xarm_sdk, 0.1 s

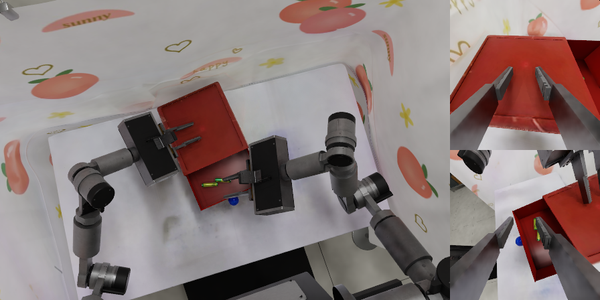R 313 -41 284, 4 72 -70, 95 -25 -20, 35. L 475 0 231, 11 -79 -60, -99 -14 0, 34. Camera 323 -36 1309, 8 -3 -100, -32 -95 0
right.set_servo_cartesian([313.3, -40.9, 284.0, -163.7, -43.5, 63.8])
right.set_gripper_position(327)
left.set_servo_cartesian([474.8, -0.4, 230.9, 179.9, -53.1, -81.8])
left.set_gripper_position(318)

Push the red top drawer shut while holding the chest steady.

right.set_servo_cartesian([296.0, -51.1, 269.9, -159.6, -40.8, 60.5])
right.set_gripper_position(322)
left.set_gripper_position(319)
